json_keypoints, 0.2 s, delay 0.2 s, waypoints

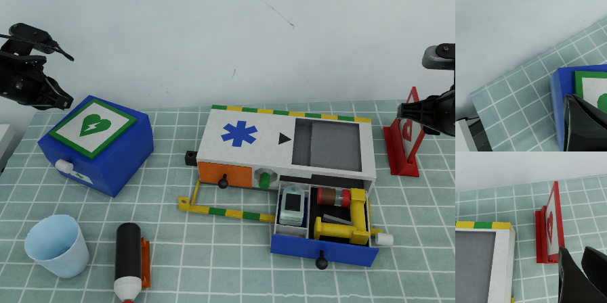R 438 -278 135, 63 -10 -77, -16 -99 1, 17. L 527 331 124, 49 -31 -82, -54 -84 0, 0. Camera 10 22 557, 66 3 -75, 0 -100 -4
{"right": {"points": [362.1, -265.3, 227.2, 440.8, -259.3, 134.9, 435.0, -296.3, 135.1]}, "left": {"points": [468.4, 368.7, 221.8, 521.5, 322.9, 123.9, 532.3, 339.8, 123.9]}}

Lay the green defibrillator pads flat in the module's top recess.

{"right": {"points": [355.1, -260.8, 234.7, 433.6, -253.5, 142.3, 428.0, -291.3, 142.4]}, "left": {"points": [469.7, 368.6, 205.6, 521.8, 322.4, 107.4, 532.4, 339.3, 107.1]}}
